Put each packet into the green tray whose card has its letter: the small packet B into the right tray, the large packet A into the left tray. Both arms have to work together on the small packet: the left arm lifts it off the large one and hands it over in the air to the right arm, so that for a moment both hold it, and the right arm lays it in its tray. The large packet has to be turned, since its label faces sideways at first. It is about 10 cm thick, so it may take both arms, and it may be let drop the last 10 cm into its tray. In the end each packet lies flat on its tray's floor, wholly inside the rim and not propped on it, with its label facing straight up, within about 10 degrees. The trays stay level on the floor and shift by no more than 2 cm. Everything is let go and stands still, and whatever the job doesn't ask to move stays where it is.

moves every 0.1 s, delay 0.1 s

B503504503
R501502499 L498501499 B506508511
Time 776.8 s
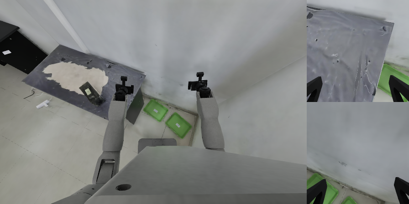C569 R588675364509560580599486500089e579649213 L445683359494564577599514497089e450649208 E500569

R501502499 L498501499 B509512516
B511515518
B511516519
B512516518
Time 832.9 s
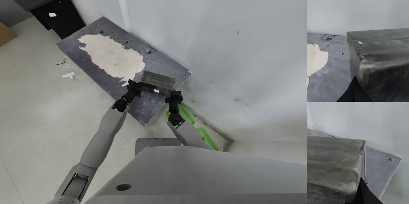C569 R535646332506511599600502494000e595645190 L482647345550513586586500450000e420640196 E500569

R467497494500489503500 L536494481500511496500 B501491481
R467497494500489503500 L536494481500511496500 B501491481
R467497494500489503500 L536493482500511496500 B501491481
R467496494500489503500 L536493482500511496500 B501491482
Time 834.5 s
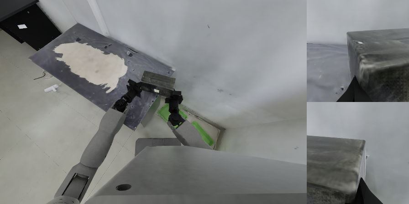C569 R535646332506511599600502494000e595645190 L482647345550513586586500450000e420640196 E500569

R467497494499489503500 L536493482500511496500 B501491482
R467496494500489503500 L536494482500511496500 B501492482
R467496494500489503500 L536494482500511496500 B501492482
R467496494500489503500 L536493482500511496500 B501492481
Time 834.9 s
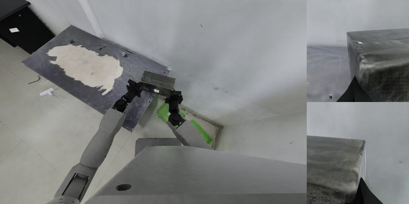C569 R535646332506511599600502494000e595645190 L482647345550513586586500450000e420640196 E500569

R467496494500489503500 L537493481500511496500 B501491481
R467496494500489503500 L536493482500511496500 B501491481
R467496494500489503500 L536493482500511496500 B501491482
R467496494500489503500 L536493482500511496500 B501492482
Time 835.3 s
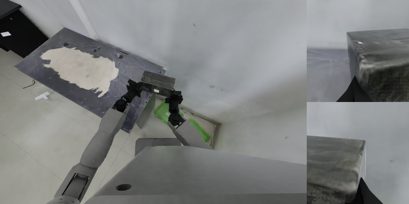C569 R535646332506511599600502494000e595645190 L482647345550513586586500450000e420640196 E500569

R467496494500489503500 L536493482500511496500 B501492482
R467496494500489503500 L536494482500511496500 B501492482
R467496494500489503500 L536493482500511496500 B501492481
R467496494500489503500 L536493482500511496500 B501491481
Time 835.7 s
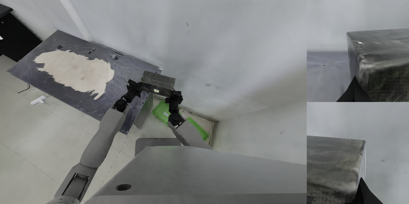C569 R535646332506511599600502494000e595645190 L482647345550513586586500450000e420640196 E500569

R467496494500489503500 L536493482500511496500 B501491481
R467497494500489503500 L536494482500511496500 B501491482
R467496494500489503500 L536493481500511496500 B501492482
R467497494500489503500 L536493482500511496500 B501492482
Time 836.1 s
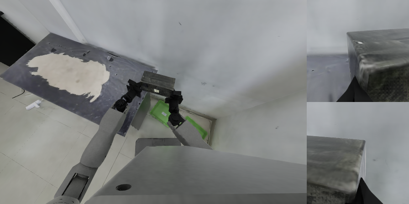C569 R535646332506511599600502494000e595645190 L482647345550513586586500450000e420640196 E500569

R467496494500489503500 L536493482500511496500 B501492481
R467496494500489503500 L536493482500511496500 B501492481
R467497494500489503500 L536493482500511496500 B501492481
R467497494500489503500 L536493482500511496500 B502492482
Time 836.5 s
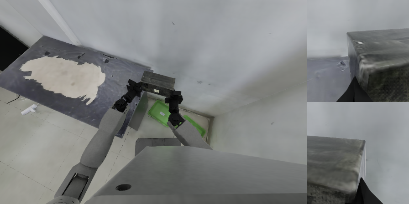C569 R535646332506511599600502494000e595645190 L482647345550513586586500450000e420640196 E500569

R467496494500489503500 L536494482500511496500 B502491482
R467496494500489503500 L536493482500511496500 B502491482
R467496494500489503500 L536493482500511496500 B501491481
R467496494500489503500 L536493482500511496500 B501492481
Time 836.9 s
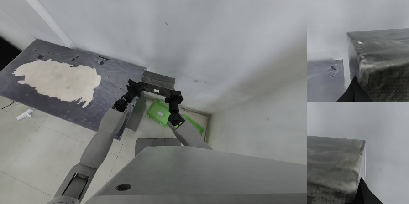C569 R535646332506511599600502494000e595645190 L482647345550513586586500450000e420640196 E500569

R467496494500489503500 L536493482500511496500 B501492481
R467496494500489503500 L536494482500511496500 B501492482
R467496494500489503500 L536493482500511496500 B501492482
R467496494500489503500 L536493482500511496500 B501492482
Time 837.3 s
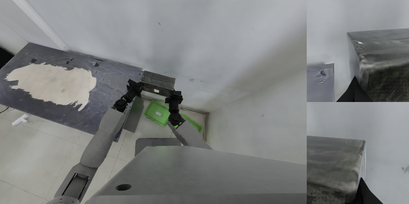C569 R535646332506511599600502494000e595645190 L482647345550513586586500450000e420640196 E500569

R467497494499489503500 L536493482500511496500 B501492482
R467497494499489503500 L536493482500511496500 B501491481
R467496494500489503500 L536493482500511496500 B500491481
R467495494500489503500 L536493482500511496500 B500491481
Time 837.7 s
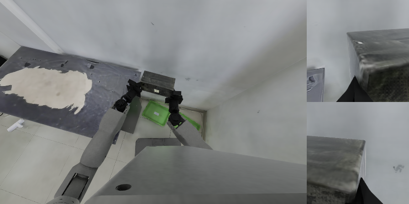C569 R535646332506511599600502494000e595645190 L482647345550514586586500450000e420640196 E500569

R467496494500489503500 L536493482500511496500 B500491482
R467496494500489503500 L536493482500511496500 B500492482
R467495494500489503500 L536493482500511496500 B500492482
R467496494500489503500 L536493482500511496500 B500492482
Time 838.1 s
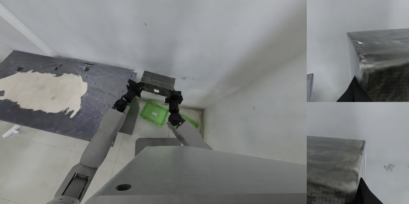C569 R535646332506511599600502494000e595645190 L482647345550514586586500450000e420640196 E500569

R467496494500489503500 L536493482500511496500 B500492481
R467496494500489503500 L536493482500511496500 B500491481
R467496494500489503500 L536493482500511496500 B500491481
R467496494500489503500 L536493482500511496500 B500491481
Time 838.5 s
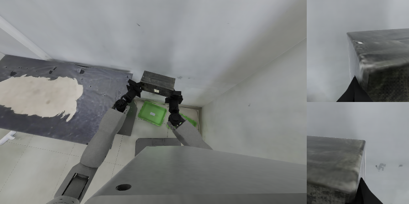C569 R535646332506511599600502494000e595645190 L482647345550514586586500450000e420640196 E500569

R467496494500489503500 L536493482500511496500 B500491482
R467496494500489503500 L536493482500511496500 B499492482
R467496494500489503500 L536493482500511496500 B499492482
R467496494500489503500 L536493482500511496500 B499492482
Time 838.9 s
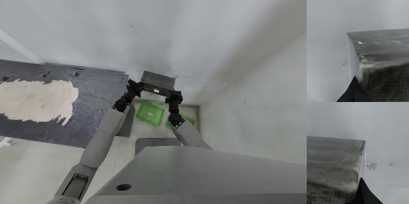C569 R535646332506511599600502494000e595645190 L482647345550514586586500450000e420640196 E500569

R467496494500489503500 L536493482500511496500 B500491482
R467496494500489503500 L536493482500511496500 B500491481
R467496494500489503500 L536493482500511496500 B500491481
R467496494500489503500 L536493482500511496500 B500491481
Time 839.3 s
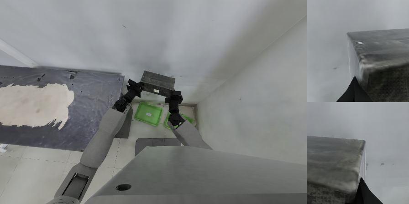C569 R535646332506511599600502494000e595645190 L482647345550514586586500450000e420640196 E500569

R467496494500489503500 L536494481500511496500 B500491481
R467496494500489503500 L536493482500511496500 B500494488
R467496494500489503500 L536493482500511496500 B500496493
R467496494500489503500 L536493482500511496500
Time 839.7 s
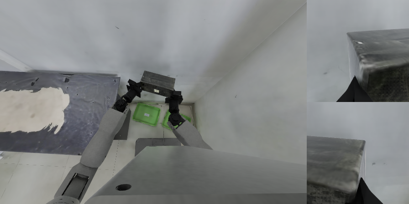C569 R535646332506511599600502494000e595645190 L482647345550514586586500450000e420640195 E500569

R467496494500489503500 L536493482500511496500
R467496494500489503500 L536493482500511496500
R467496494500489503500 L536493481500511496500
R469501496501489502500 L538498483502511495500
R470506498502489502500 L539504485503511495500
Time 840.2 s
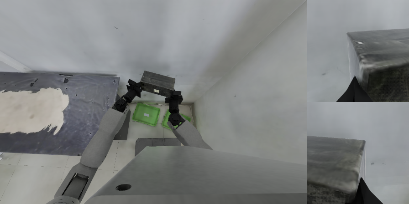C569 R535646332506510599600502494000e596645190 L482647346550512586586500450000e421640196 E500569

R474519503505488501500 L543517489505511495500
R478527507508488499500 L546525493507510495500
R480530508508488498500 L549530494508510494500
R479530508508488497500 L548528495509510494500
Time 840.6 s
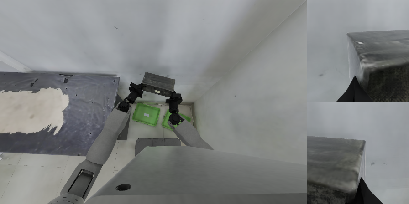C569 R538657336504501600600501496000e597645193 L485658349549503587587502451000e426642198 E500569

R479529508508488497500 L548527495509510495500
R475516503505489498500 L544514491506510497500
R474515503505489498500e490503508 L544514492506510497500
R475520505508489498500e487504511 L544518494509510497500
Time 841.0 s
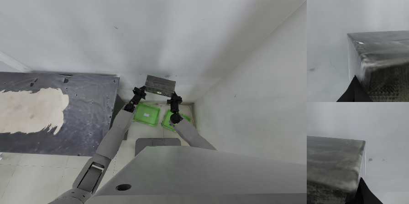C569 R541666340501492600600498499000e597645198 L488667351549492587587504451000e434645203 E500569

R477530508508490497500 L547529497509509498500
R474518503505491497500 L544516493506509498500
R472516503504490498500 L542515493505509498500
R470521502505490498500 L540519493507510499500
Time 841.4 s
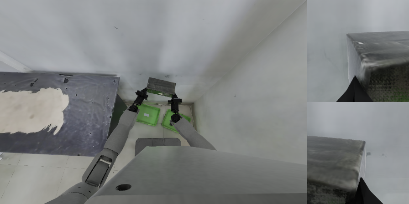C569 R544677343500484599600496499000e594647202 L490678354548484586588505452000e441647209 E500569

R471529503505490497500 L542530494506509499500
R469531500503491497500 L540531493505509500500
R467530500502491498500 L538530492504509500500
R465529499502491498500 L536529492503509500500e529501521
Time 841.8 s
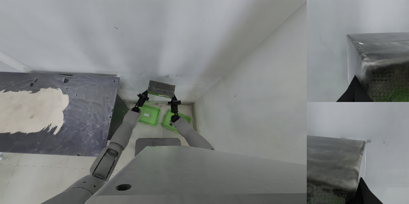C569 R545693345499480598600495500000e589648209 L492693355548480586588506453000e447648217 E500569

R464529498502491498500 L535529491503509500500e530500521
R463530498502491499500 L536530490502509501500
R463530498501492499500 L536530491502509501500
R461529499501492498500 L534530491502509501500
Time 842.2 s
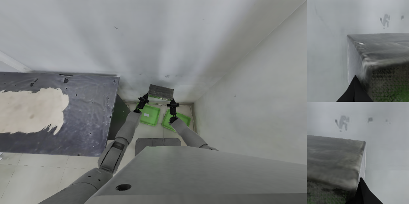C569 R545708344498479598600494500000e582650215 L491707354549480585587507451000e456649224 E500569

R462527499501491499500 L536530491500508500500
R465517499502491499500 L539520491503508499500e537527498
R465522498501491499500 L538526489503509500500e531529498
R463529497502491499500 L538535489502508499500
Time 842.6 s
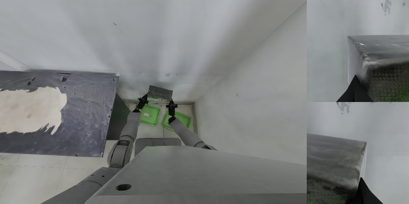C569 R543710345499480598600494500000e578649218 L490708356547479585588507453000e466648228 E500569

R464536496501491498500 L539542487498509501500
R462522498501490498500 L536529489503509501500
R459520499502490499500 L534528490504509501500
R460525499503490500500 L535534490500510502500
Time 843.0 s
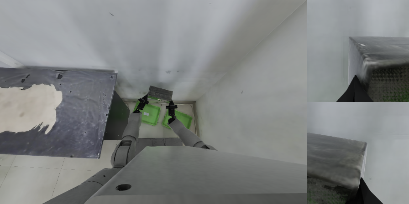C569 R544712344500480598600494499000e577649218 L490709355547479586588506453000e469648228 E500569

R462520498502490499500 L536528490503510501500
R460521498501490498500 L535530490503510501500
R460526498502490499500 L535535488500510501500
R462519497502490499500 L537528489502509501500
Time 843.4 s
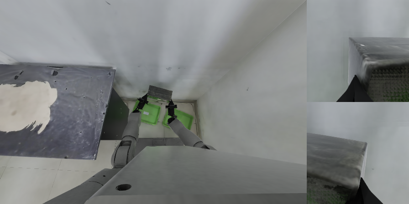C569 R543713344500480598600494499000e577649218 L490709355547479586588506453000e470648228 E500569

R460521498502490499500 L535530489503509501500
R460526498502490499500 L535536488500509502500
R461519498502490499500 L536528489502510501500
R459519498502490499500 L535530489503510500500
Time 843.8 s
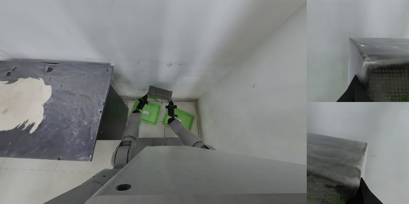C569 R543713344500481598600494499000e576649219 L489709354547479586588506453000e470648227 E500569

R459525498503489499500 L535536488499510501500
R461518498502490499500 L537529489502509501500
R460520499501490499500 L536531489503509501500
R459525498502490499500 L536537488500510502500
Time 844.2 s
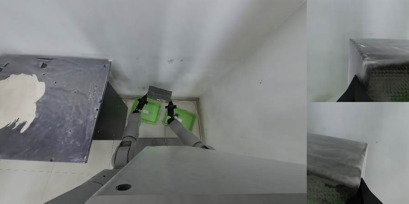C569 R542712344500481598600494499000e576649218 L488708355547478586588507454000e470648227 E500569

R461518498502490499500 L538530488502510501500
R459520498502490499500 L536531489502510501500
R458525498502489500500 L536538488501510501500e504531500
R459529498501489499500 L537541488500510501500e504531501
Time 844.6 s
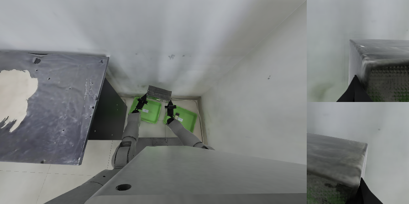C569 R542713343500481598600494499000e576649218 L488709354547478586588506453000e470647227 E500569

R455529498498489500500 L533541487498510503500
R451528498495489502500 L529540487495510503500
R449521497491489503500 L526534487489510504500
R447510497488490504500 L525524487486510505500
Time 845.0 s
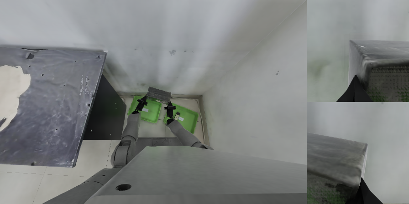C569 R540721342501492600600496499000e574649217 L487717353547488587588502453000e468648226 E500569

R446499497488489505500 L524514485485510505500e491506473
R447496496487489506500 L525512482484509505500e489505470
R447496495486489506500 L525512480483510505500
R448495496487489507500 L525513480483510504500
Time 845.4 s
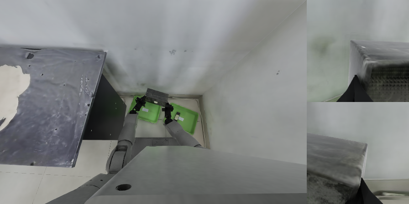C569 R534726341500516599600503499000e575649213 L481721353546511588589496454000e463649219 E500569

R450494497487489508500 L528512481482511503500
R451493498487490508500 L529510482482510502500
R451492499487490508500 L528510482483510502500
R450492499487491509500 L527510482482509501500
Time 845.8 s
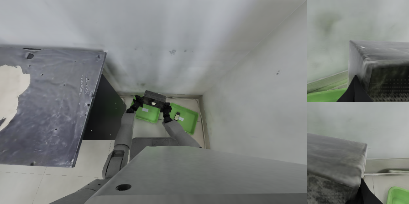C569 R530731338498539592600509499000e575649209 L477725351545536582589490455000e460649214 E500569

R450492500487491510500 L527511482482509501500
R450491501487492510500 L528509484482509500500
R450491501487493511500 L527510485482508499500
R450492502487494512500e478501506 L528509486482508499500
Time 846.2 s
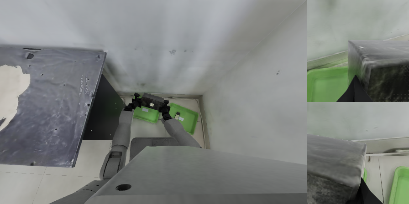C569 R525735336494561579599514497000e573649209 L472730348542559569590485458000e457649214 E500569

R448493505487494513500 L527510488482507499500e497500511
R447496505487494514500 L526512489482507499500
R446501505488493515500 L525516489482506499500
R446506504488494516500 L526519489482505499500
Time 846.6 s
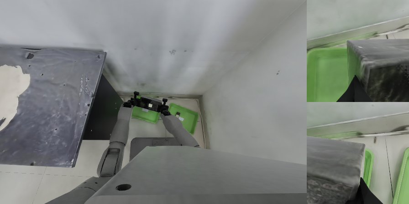C569 R521741335488577563598521493000e568649213 L468735347536577553591483463000e454649219 E500569

R447509503487494516500 L526523487482504499500
R446510504487495516500 L525524488482503499500
R445509506487495517500 L525523490482503499500
R444508507488496518500 L525522492483503499500
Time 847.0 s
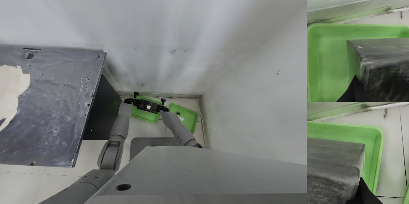C569 R515754331479588542595528488000e562648223 L463746344527591533593484468000e453647229 E500569

R450495510495497515500 L530512495489503496500
R451492510496497514500e488494526 L531511494490502495500
R450496507494497515500e487493530 L530515490489501496500
R452497508494496514500 L531515491488501495500
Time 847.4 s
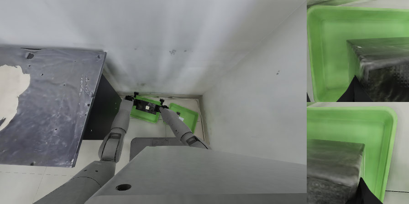C569 R511761330472591530593534484000e558646233 L459752343520596520595486472000e453645238 E500569

R456489512498498512500 L535508494492502494500
R455487511499498512500 L535505497494502494500
R454489509498498513500 L534507494494501493500
R455489508498498513500 L535508493493501493500
